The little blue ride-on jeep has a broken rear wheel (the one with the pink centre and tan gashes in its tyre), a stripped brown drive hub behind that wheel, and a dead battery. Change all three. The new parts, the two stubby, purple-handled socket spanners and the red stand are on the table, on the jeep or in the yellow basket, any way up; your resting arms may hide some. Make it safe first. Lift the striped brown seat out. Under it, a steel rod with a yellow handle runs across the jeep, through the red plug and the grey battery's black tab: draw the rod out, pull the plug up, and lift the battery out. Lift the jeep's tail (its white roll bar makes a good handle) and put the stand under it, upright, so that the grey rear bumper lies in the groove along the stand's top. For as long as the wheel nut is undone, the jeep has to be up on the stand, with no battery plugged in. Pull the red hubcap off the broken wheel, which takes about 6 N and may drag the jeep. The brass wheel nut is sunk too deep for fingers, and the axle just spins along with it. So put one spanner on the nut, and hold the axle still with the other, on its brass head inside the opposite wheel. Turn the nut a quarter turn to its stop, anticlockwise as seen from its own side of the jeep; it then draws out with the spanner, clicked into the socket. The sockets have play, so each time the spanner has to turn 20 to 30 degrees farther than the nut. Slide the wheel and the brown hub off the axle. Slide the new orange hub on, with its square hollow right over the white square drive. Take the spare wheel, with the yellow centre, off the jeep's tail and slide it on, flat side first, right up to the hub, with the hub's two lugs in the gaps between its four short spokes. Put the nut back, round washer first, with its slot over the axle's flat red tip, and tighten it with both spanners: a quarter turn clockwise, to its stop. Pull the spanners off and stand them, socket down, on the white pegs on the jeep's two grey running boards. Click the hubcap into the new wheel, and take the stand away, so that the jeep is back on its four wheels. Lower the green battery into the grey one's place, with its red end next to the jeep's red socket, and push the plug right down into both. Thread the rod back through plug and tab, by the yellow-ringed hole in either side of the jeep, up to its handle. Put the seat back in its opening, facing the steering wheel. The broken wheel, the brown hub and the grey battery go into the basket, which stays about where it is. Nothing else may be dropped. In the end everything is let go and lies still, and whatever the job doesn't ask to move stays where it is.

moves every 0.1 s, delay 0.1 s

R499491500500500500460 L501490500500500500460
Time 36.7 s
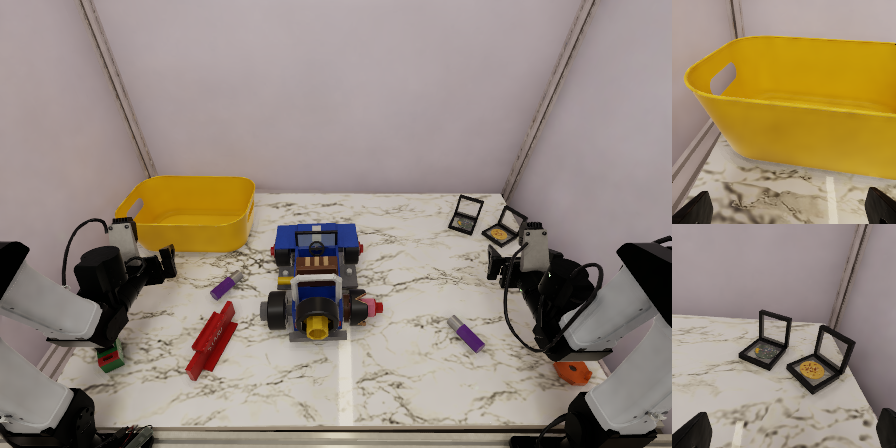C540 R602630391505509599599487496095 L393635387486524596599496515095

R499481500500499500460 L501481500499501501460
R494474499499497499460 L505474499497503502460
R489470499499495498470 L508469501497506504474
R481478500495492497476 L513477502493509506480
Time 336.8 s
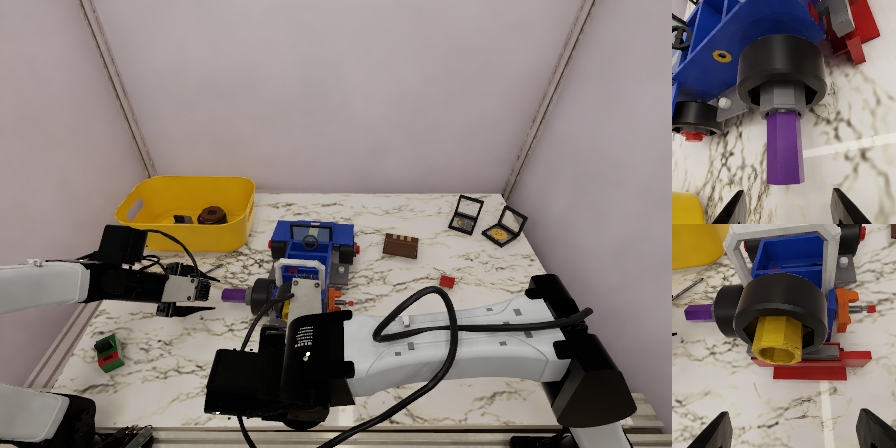C540 R486621328487561578599516504071 L436639361574559533493555417052

R506501504502500496500 L500497502
R516503509505500489500 L500497502
R521503511506500486500 L500497502
R518501509505500488500 L500497502
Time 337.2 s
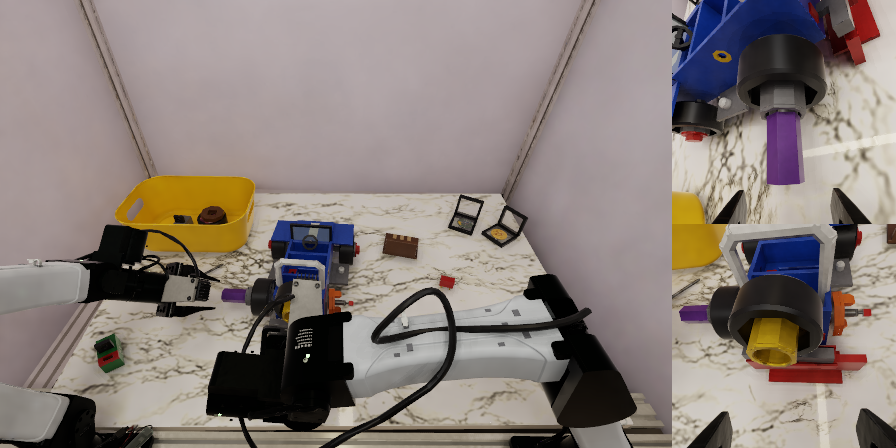C540 R488622329489560579599512505071 L436639361574559533493555417052

R511498507503500493500 L500498502
R506496504502500496500
R504497503
R503497503
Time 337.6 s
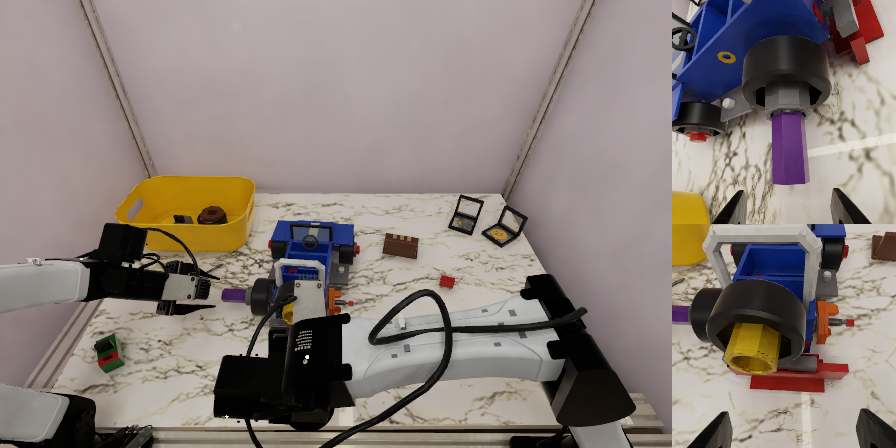C540 R491622330493558581600505506071 L436638362574559533493556417052

R503497502
R503498502
R503498502
R502498502
R502498502
R502498502
R502498502
R502498502
R502498502
R502498502
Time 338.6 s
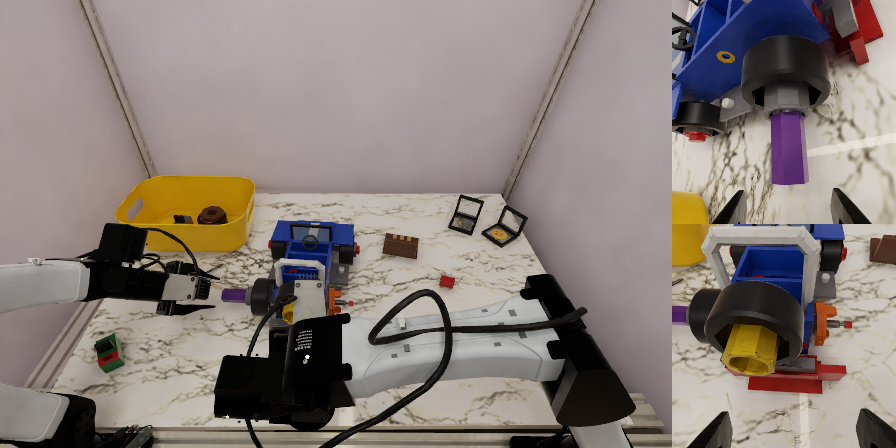C540 R491622330493558581600503506071 L436639362574559533493555417052

R501498501
R500498501
R500498500
R500498500
R500498500
R500498500
R500498500
R500498501
R500498500
R500498500
R500498500 L505504502497499500500
R500498500 L511508505494499499500
R500498500 L510508505494499499500
R500498500 L512508506495499499500
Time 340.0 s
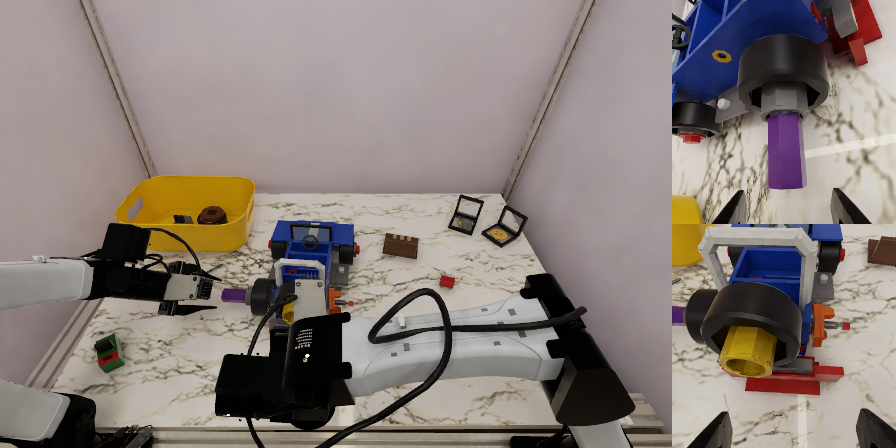C540 R492622331494558581600503506071 L438641362574560529493551414052

R500498500 L510506508497498499500
L510504508498498500500
R500498500 L509504508
R500498500 L508503508500497500500
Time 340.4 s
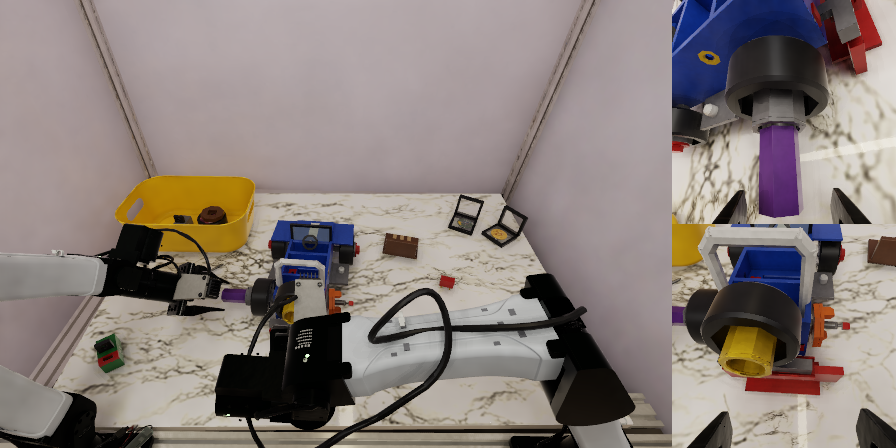C540 R492622331494558581600503506071 L441643362575560526493548412052

L507504508501497501500
L507506509501497501500
L507506508501497501500
L505505507501497501500
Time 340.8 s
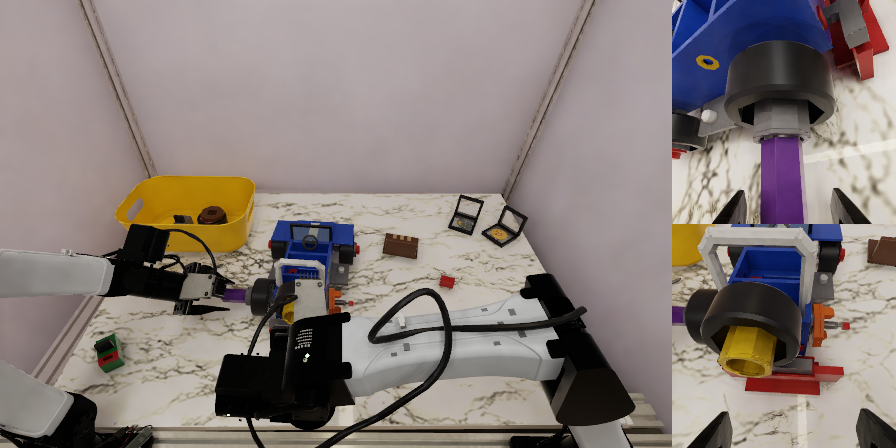C540 R492622331494558581600503506071 L443644363576560526493548412052

L503504506501496501500
L502503505501497502500
L501504504501497502500
L501504503500497502500
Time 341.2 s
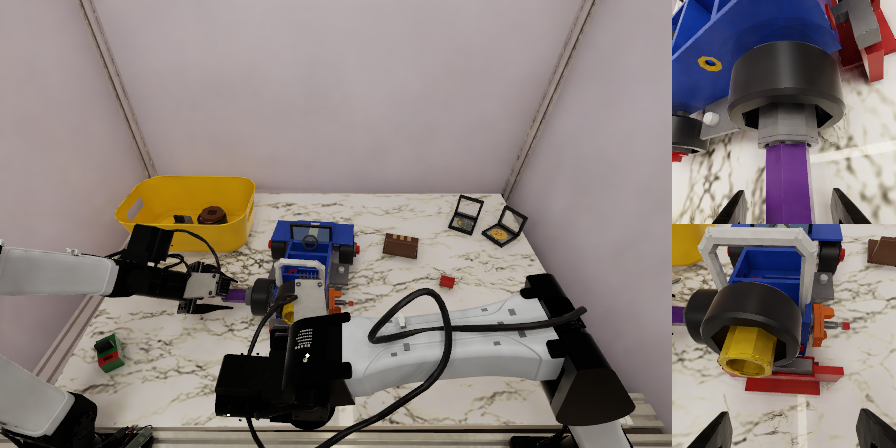C540 R492622331494558581600503506071 L444644364576559527493548413052

L500504503500497502500
L500503502500497501500
L500503502
L500503502
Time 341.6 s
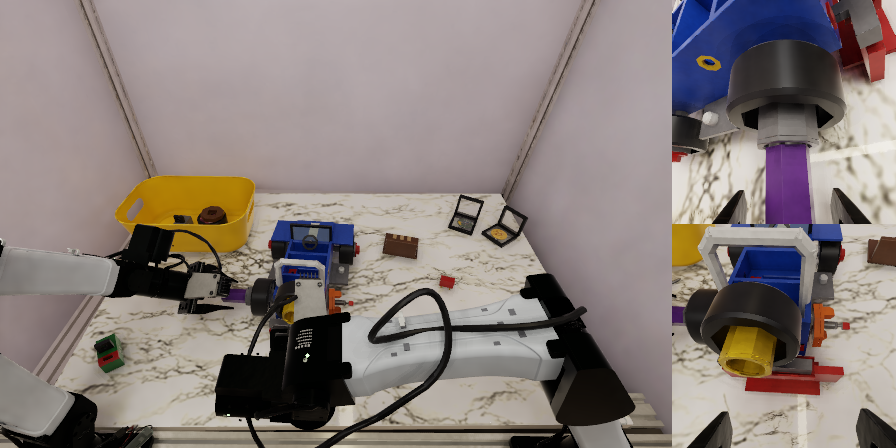C540 R492622331494558581600503506071 L444644365576559527494548413052

L500504502
L500504501
L500504500
L500504500
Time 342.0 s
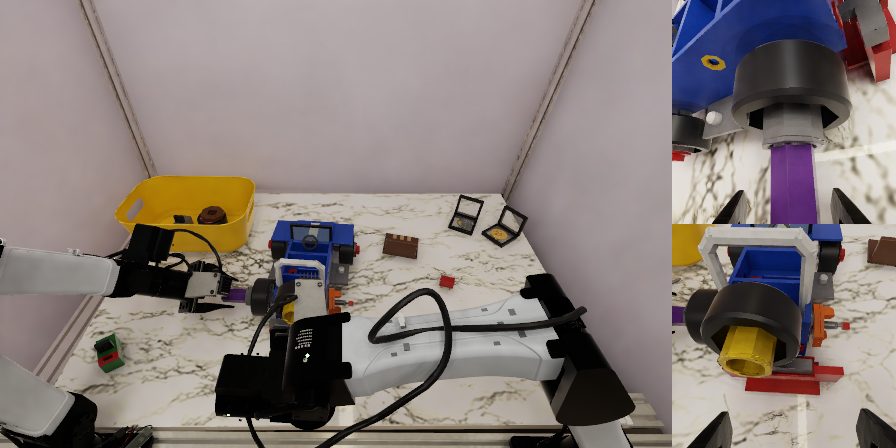C540 R492622331494558581600503506071 L444644365575559528494549413052

L499505499
L499505499
L499505499
L500505499
L499505499
L499505498
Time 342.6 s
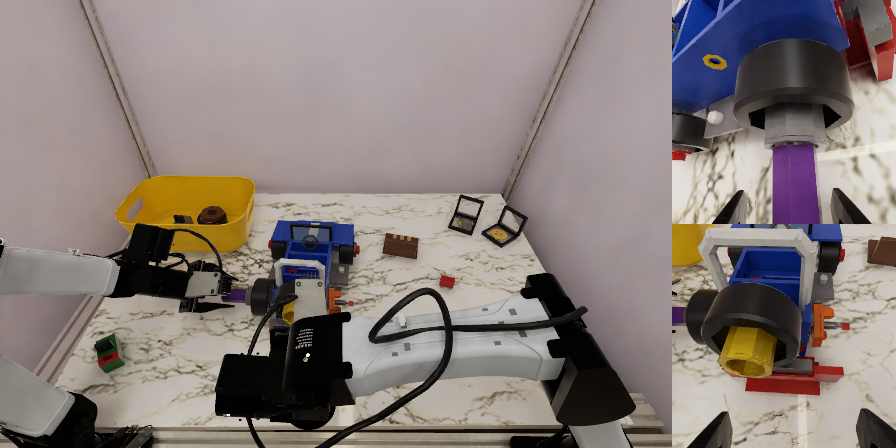C540 R492622331494558581600503506071 L444644366575559529495549413052

L499505498
L499505498
L499505498
L499505498
L499504498
L500504497
L500504497
